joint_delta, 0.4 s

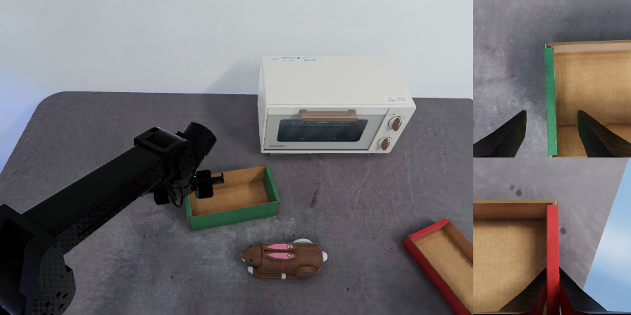R joints -62 70 28 -17 1 6, 125 -547 25, 19 -46 -87, -93 -38 0, 8. L joints -31 115 98 -59 -10 -39, 397 101 95, 27 4 -96, 16 -99 0, 45. Camera 3 -5 739, 62 -1 -79, -1 -100 1

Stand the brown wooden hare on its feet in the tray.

R500500500500500500492 L458494497498543635537
